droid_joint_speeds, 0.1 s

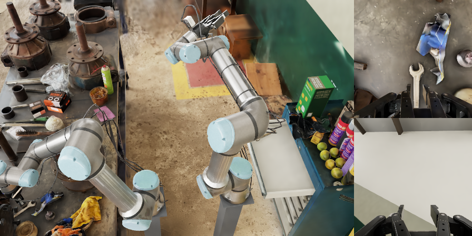R joints 105 -97 84 -50 155 -88, 485 -206 1403, 42 -83 37, -87 -25 43, 56. L joints 161 -64 102 -128 -90 -54, 67 825 716, 0 0 -100, -81 -58 0, 28. Camera -790 202 2138, 67 -10 -73, -15 -99 0

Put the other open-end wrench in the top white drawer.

[0.00, 0.00, 0.00, 0.00, 0.00, 0.00, 0.36, 0.00, 0.05, 0.03, -0.08, 0.00, 0.00, 0.61]
